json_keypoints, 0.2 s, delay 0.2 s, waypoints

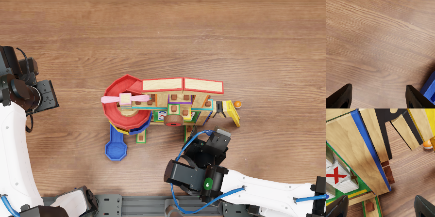R 204 -97 114, 85 -15 -51, -30 -93 -22, 65. L 273 345 221, 29 8 -95, 31 -95 1, 53. Camera 26 42 910, 31 -2 -95, -1 -100 2
{"right": {"points": [101.8, -79.5, 175.2, 216.1, -57.5, 123.5, 190.9, -136.5, 104.4]}, "left": {"points": [238.1, 335.2, 334.9, 284.5, 310.7, 221.0, 262.1, 379.8, 220.2]}}

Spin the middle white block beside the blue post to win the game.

{"right": {"points": [105.0, -77.1, 173.0, 219.6, -54.3, 122.4, 194.8, -133.2, 102.3]}, "left": {"points": [237.4, 335.9, 334.5, 284.0, 310.3, 220.9, 262.4, 380.1, 219.8]}}
